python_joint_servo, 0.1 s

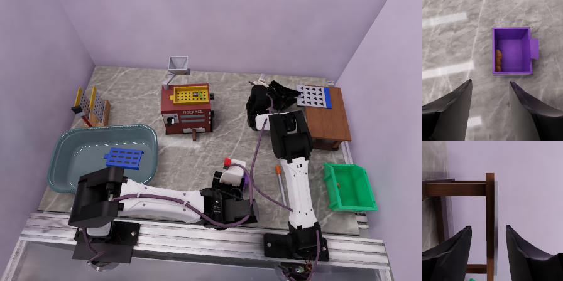R joints 15 148 93 54 71 -90, 555 -331 98, 56 -83 -1, 1 0 100, 39. L joints -84 107 73 -33 -54 -62, 160 -77 93, 83 -14 -54, -17 -99 -1, 40. Camera -104 -37 849, 49 3 -87, 7 -100 1
right.servo_j([0.256, 2.580, 1.626, 0.935, 1.245, -1.572])
right.gripper.move(0.039)
left.servo_j([-1.458, 1.870, 1.274, -0.582, -0.935, -1.086])
left.gripper.move(0.040)

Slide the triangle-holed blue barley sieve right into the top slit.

right.servo_j([0.239, 2.543, 1.585, 0.939, 1.214, -1.561])
right.gripper.move(0.040)
